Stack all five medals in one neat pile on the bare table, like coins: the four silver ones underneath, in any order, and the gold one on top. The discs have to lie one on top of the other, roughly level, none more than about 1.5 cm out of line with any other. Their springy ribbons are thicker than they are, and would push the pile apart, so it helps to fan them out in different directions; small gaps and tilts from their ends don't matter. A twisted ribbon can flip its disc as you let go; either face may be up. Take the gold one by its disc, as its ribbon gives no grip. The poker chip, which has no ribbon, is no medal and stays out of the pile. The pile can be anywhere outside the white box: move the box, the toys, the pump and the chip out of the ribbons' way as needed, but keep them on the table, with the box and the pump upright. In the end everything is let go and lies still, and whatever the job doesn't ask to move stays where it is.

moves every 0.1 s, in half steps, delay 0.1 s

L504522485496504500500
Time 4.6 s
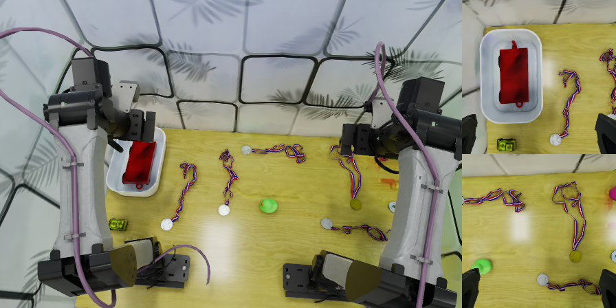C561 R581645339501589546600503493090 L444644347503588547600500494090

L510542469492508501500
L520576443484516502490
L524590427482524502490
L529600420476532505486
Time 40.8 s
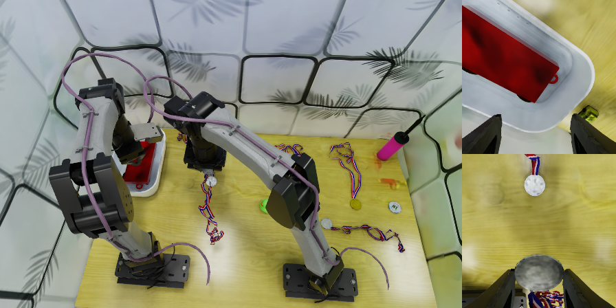C561 R488678337502600497598498479035 L433682348500600499552500414052

R492600549504546504500
R491628541507528505500
R485628530509516507500
R473614531514510513500
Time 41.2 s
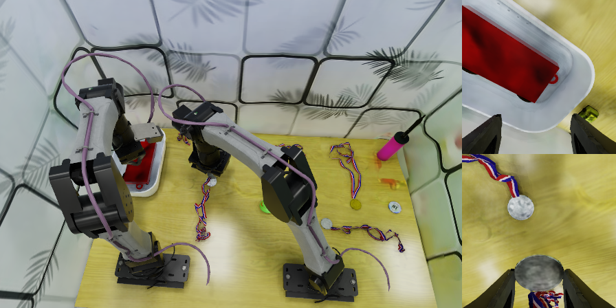C561 R491698339506599492592491463035 L433682348500600499552500414052

R468580534516506514500
R470558532516506514500
R471524530514506513500
R479504523511506511500
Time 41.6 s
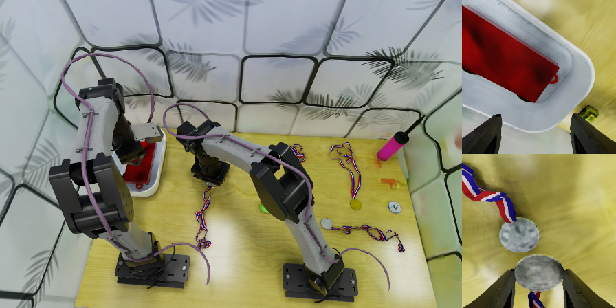C561 R489711341503600495592495462035 L433682348500600499552500414052

R482494518509504507500
R487492514507504505500
R491490511506504503500
R493490511506504503500
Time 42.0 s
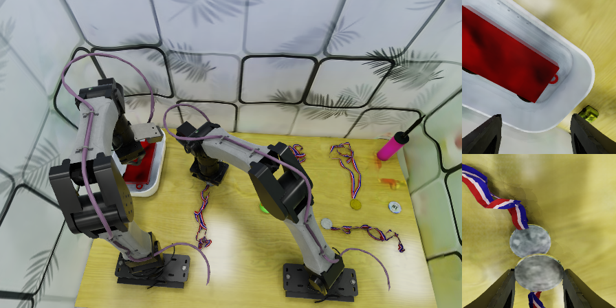C561 R488712342501600496592497461035 L433682348500600499552500414052

R493492511504504504500
R495492509504504504500
R497492506
R498492504
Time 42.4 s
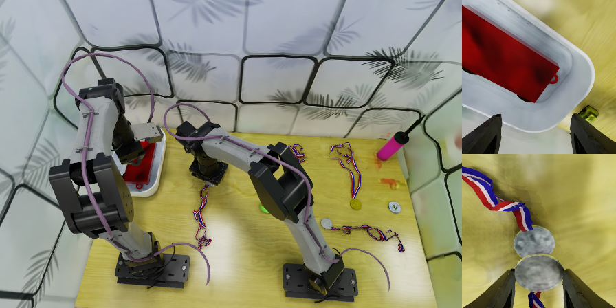C561 R487712343500600498591499459035 L433682348500600499552500414052

R498492504
R500492502
R500492502
R500492502
R500492502
R500492502
R500492502
R500492502
R500494502
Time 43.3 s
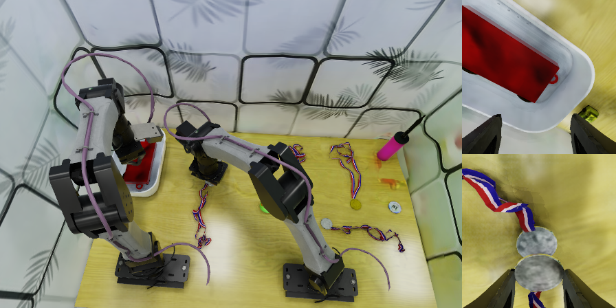C561 R487712343500600498591499459035 L433682348500600499552500414052

R500496502
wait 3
R501516508500492498500
R502530514500484498500
R502538514500486498500
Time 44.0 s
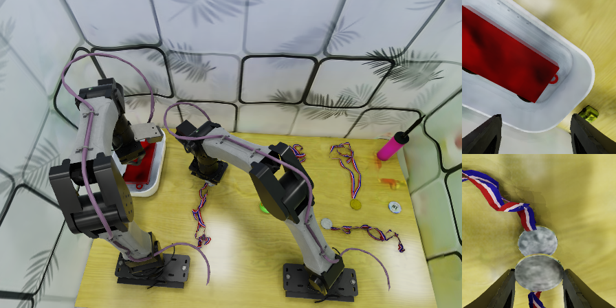C561 R487711343499600499592500461035 L433682348500600499552500414052

R501544512500488498500
R500546504498492498500
R502548498496494496500
R505548493493496495500
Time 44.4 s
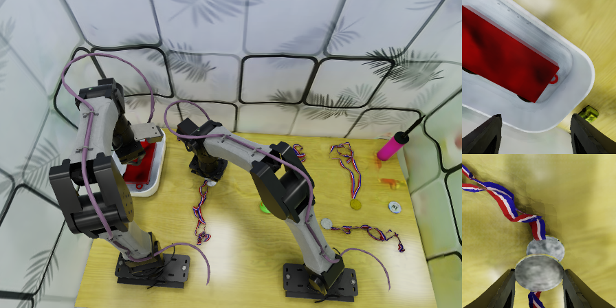C561 R486711346497600502593503464035 L433682348500600499552500414052

R507546493493496493500
R509544491493496493500
R509542491493496493500
R509540491493496493500
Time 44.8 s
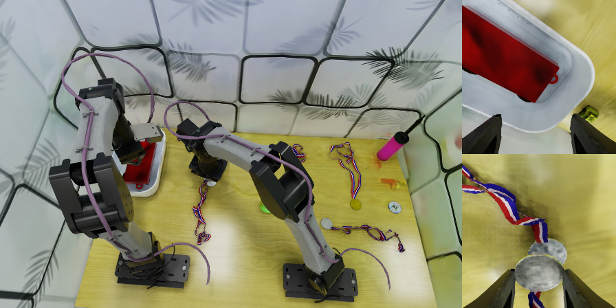C561 R486712346497600502593503464035 L433682348500600499552500414052

R509540491493496493500
R509536491493498495500
R505522493
R502506498
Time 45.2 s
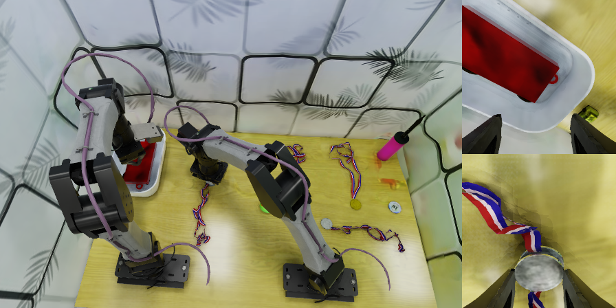C561 R487717345500600499594500465035 L433682348500600499552500414052

hold
hold
R500502500500500500514
hold
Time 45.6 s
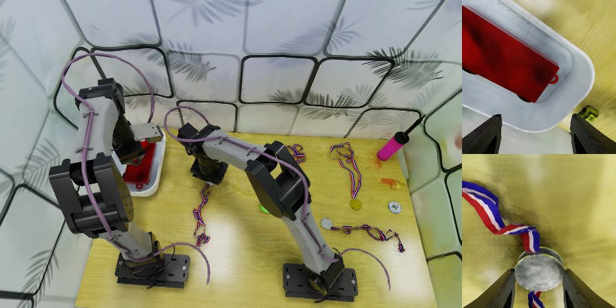C561 R487717345500600499594500465039 L433682348500600499552500414052

hold
R500498500500500500496
R500488500500500500495
R500480500
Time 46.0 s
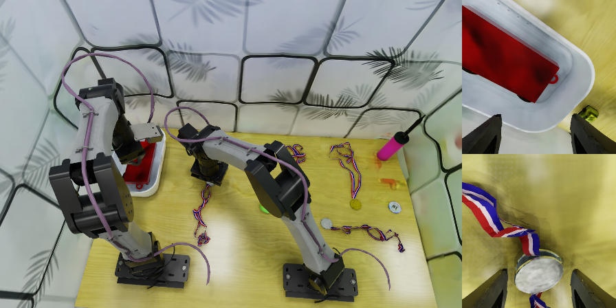C561 R488717345500600499594500465044 L433682348500600499552500414052

R521456491
R543432485500498500500
R583418470500490500500
R612406461502482504500
